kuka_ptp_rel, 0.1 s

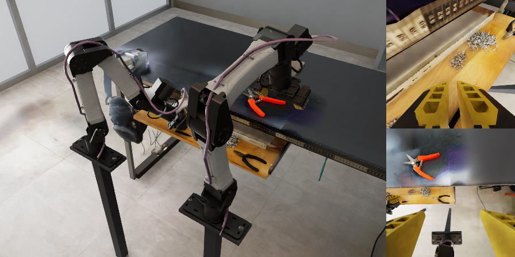R joints -13 77 96 -84 -6 -12, 272 -297 293, 43 0 -90, 0 -100 0, 94. L joints -31 87 24 23 9 8, 289 45 36, 57 -53 -63, -69 -73 -1, 12. Camera -572 -565 872, 64 44 -63, 57 -82 0

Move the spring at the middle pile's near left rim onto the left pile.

L: PTP_REL {A1 -0.10, A2 0.50, A3 0.34, A4 -0.25, A5 -0.04, A6 -0.03}
L: GRIP(11.9)
